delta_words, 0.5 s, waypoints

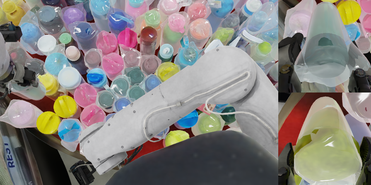R -82 907 17, 0 100 0, -59 0 81, 83. L -304 739 185, 0 100 0, 100 0 3, 55. Camera 1049, 0 98 21, 100 0 0

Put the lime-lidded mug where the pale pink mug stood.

R left 14 down 16 away 10 ccw 1 close 41 L tipaway 0 close 40
